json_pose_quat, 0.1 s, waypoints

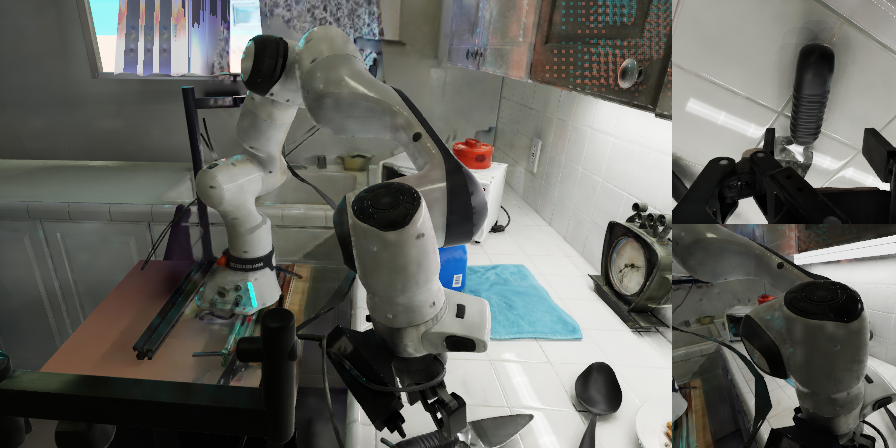R 369 -537 269, 24 13 -96, -49 87 0, 67. Camera 254 -977 741, -3 92 -39, 100 3 0
{"arm": {"position": [0.369, -0.537, 0.269], "rotation": [0.132, -0.250, 0.958, 0.035], "gripper": 0.067}}

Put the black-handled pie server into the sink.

{"arm": {"position": [0.367, -0.540, 0.266], "rotation": [0.126, -0.248, 0.960, 0.035], "gripper": 0.066}}
